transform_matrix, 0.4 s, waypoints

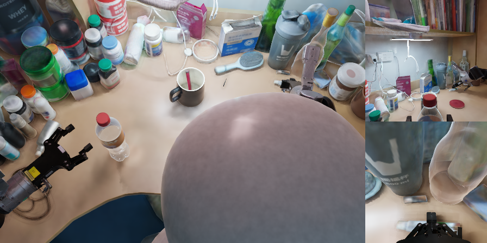R 493 -423 20, 68 -33 -66, -44 -90 0, 0. L 360 252 247, 51 -86 0, -86 -51 0, 62. Camera 22 83 968, 40 -11 -91, -25 -97 0
right matrix: 0.591 -0.438 0.678 0.493 -0.286 -0.899 -0.331 -0.423 0.754 0.001 -0.656 0.020; gripper: 0.000
left matrix: 0.002 -0.860 0.510 0.360 0.001 -0.510 -0.860 0.252 1.000 0.002 0.000 0.247; gripper: 0.062

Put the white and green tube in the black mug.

right matrix: 0.605 -0.410 0.682 0.474 -0.267 -0.912 -0.312 -0.413 0.750 0.007 -0.661 0.036; gripper: 0.015
left matrix: 0.003 -0.860 0.510 0.360 -0.001 -0.510 -0.860 0.252 1.000 0.002 -0.003 0.246; gripper: 0.061
